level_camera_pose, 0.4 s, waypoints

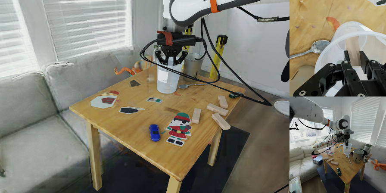R 111 321 754, 1 100 7, -100 0 8, 24. Camera 420, 0 52 85, 100 0 0
R528580439501600507400500508024

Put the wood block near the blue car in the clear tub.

R527580439501600507400500508000
